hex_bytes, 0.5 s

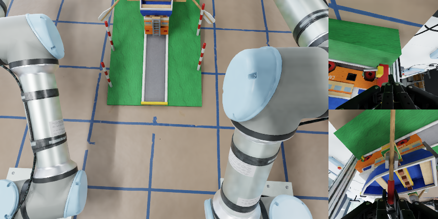R 34 609 771, -50 78 39, -49 13 -86, 17. L -214 746 939, 79 59 16, -20 -1 98, 0. Camera 900, 1 92 39, 100 -1 0

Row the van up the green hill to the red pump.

800800800800800800CC280D80F83A80B7F17EFFE9
